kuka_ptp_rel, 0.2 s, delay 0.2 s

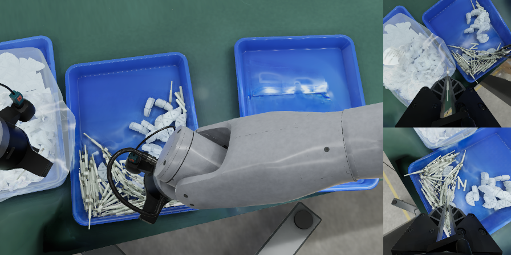R joints -21 -71 -25 -96 91 37 -25, 315 78 51, 15 31 -94, 91 -42 0, 4. L joints 7 -17 21 -111 -94 53 15, 348 269 134, 14 -9 -99, -52 -86 0, 3. Camera 105 15 887, 36 -2 -93, -5 -100 0

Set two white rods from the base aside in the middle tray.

R: PTP_REL {A1 0.48, A2 -2.54, A3 0.22, A4 4.75, A5 -0.68, A6 0.48, A7 3.42}
R: GRIP(1.6)
L: GRIP(0.0)
